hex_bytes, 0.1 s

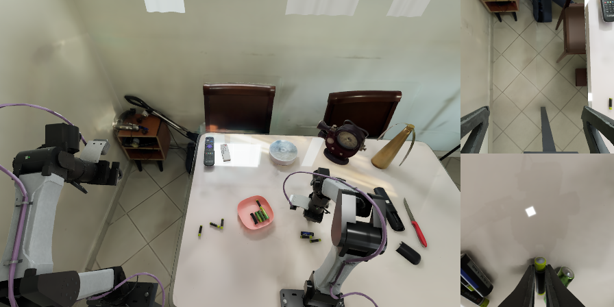R 326 866 392, 1 100 0, 43 0 90, 9. L -389 580 402, 1 88 48, 100 2 -5, 90. Camera 885, 0 76 64, 100 0 0

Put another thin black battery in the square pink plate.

86A7E17748177FC893F55800800800800800800000
